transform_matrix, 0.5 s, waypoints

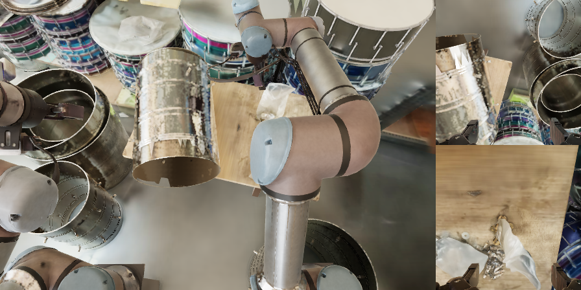R 691 -191 206, -8 -33 -94, 97 -25 0, 88. L 373 360 433, 49 -1 -87, 1 100 -1, 87. Camera 4 -4 954, 48 -1 -88, -1 -100 1
right matrix: 0.232 0.969 -0.084 0.691 0.909 -0.247 -0.335 -0.191 -0.345 0.001 -0.939 0.206; gripper: 0.088
left matrix: -0.872 0.007 0.490 0.373 0.004 1.000 -0.008 0.360 -0.490 -0.006 -0.872 0.433; gripper: 0.087

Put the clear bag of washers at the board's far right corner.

right matrix: 0.233 0.969 -0.086 0.685 0.909 -0.249 -0.334 -0.227 -0.345 -0.001 -0.938 0.098
left gripper: 0.088
